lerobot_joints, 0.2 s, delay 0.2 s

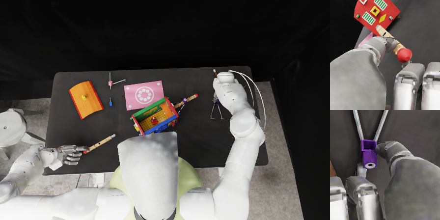R joints 89 -27 -41 40 -49 34 -20, 532 -347 30, -43 5 -90, -73 57 38, 28, tips -42 -74 200, -38 -108 198, -20 -74 103, 1 -77 96, 20 -84 87. L joints 54 -86 -10 84 3 45 -20, 259 341 82, -3 -100 -1, 0 1 -100, 13, tips -41 82 195, -40 103 195, -20 74 102, 0 76 96, 18 82 86. Camera 58 -20 1217, 33 -2 -94, -3 -100 1
{"right_j1.pos": 88.8, "right_j2.pos": -27.4, "right_j3.pos": -40.5, "right_j4.pos": 40.4, "right_j5.pos": -48.9, "right_j6.pos": 34.3, "right_j7.pos": -20.3, "right_grip.pos": 30, "right_thumb_x.pos": -41.5, "right_thumb_y.pos": -74.0, "right_thumb_z.pos": 199.6, "right_index_x.pos": -37.9, "right_index_y.pos": -108.2, "right_index_z.pos": 197.8, "right_middle_x.pos": -19.8, "right_middle_y.pos": -74.3, "right_middle_z.pos": 102.7, "right_ring_x.pos": 0.9, "right_ring_y.pos": -77.1, "right_ring_z.pos": 96.3, "right_little_x.pos": 20.2, "right_little_y.pos": -84.1, "right_little_z.pos": 86.8, "left_j1.pos": 54.3, "left_j2.pos": -85.9, "left_j3.pos": -9.9, "left_j4.pos": 83.7, "left_j5.pos": 3.2, "left_j6.pos": 45.5, "left_j7.pos": -20.0, "left_grip.pos": 13, "left_thumb_x.pos": -41.3, "left_thumb_y.pos": 82.0, "left_thumb_z.pos": 195.1, "left_index_x.pos": -40.1, "left_index_y.pos": 103.1, "left_index_z.pos": 195.5, "left_middle_x.pos": -19.7, "left_middle_y.pos": 73.8, "left_middle_z.pos": 101.6, "left_ring_x.pos": 0.2, "left_ring_y.pos": 75.7, "left_ring_z.pos": 96.3, "left_little_x.pos": 17.6, "left_little_y.pos": 81.8, "left_little_z.pos": 86.1}

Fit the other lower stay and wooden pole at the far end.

{"right_j1.pos": 88.5, "right_j2.pos": -27.1, "right_j3.pos": -40.7, "right_j4.pos": 39.8, "right_j5.pos": -49.2, "right_j6.pos": 34.4, "right_j7.pos": -19.6, "right_grip.pos": 0, "right_thumb_x.pos": -38.8, "right_thumb_y.pos": -80.3, "right_thumb_z.pos": 196.7, "right_index_x.pos": -36.0, "right_index_y.pos": -102.7, "right_index_z.pos": 195.5, "right_middle_x.pos": -19.7, "right_middle_y.pos": -74.1, "right_middle_z.pos": 102.8, "right_ring_x.pos": 0.9, "right_ring_y.pos": -77.1, "right_ring_z.pos": 96.3, "right_little_x.pos": 20.2, "right_little_y.pos": -84.1, "right_little_z.pos": 86.8, "left_j1.pos": 54.3, "left_j2.pos": -85.9, "left_j3.pos": -9.9, "left_j4.pos": 83.7, "left_j5.pos": 3.2, "left_j6.pos": 45.5, "left_j7.pos": -20.0, "left_grip.pos": 0, "left_thumb_x.pos": -41.4, "left_thumb_y.pos": 81.9, "left_thumb_z.pos": 195.2, "left_index_x.pos": -40.1, "left_index_y.pos": 103.1, "left_index_z.pos": 195.4, "left_middle_x.pos": -19.6, "left_middle_y.pos": 73.7, "left_middle_z.pos": 101.6, "left_ring_x.pos": 0.2, "left_ring_y.pos": 75.7, "left_ring_z.pos": 96.3, "left_little_x.pos": 17.6, "left_little_y.pos": 81.8, "left_little_z.pos": 86.1}
